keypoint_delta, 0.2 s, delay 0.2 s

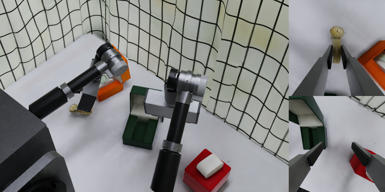R 86 946 661, 7 96 25, 97 0 -25, 56. L -213 1029 788, -34 94 4, 11 0 99, 14. Camera 1092, 0 78 63, 100 0 0

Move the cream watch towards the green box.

R500500500504500499495500501 L501500489507500498504500526
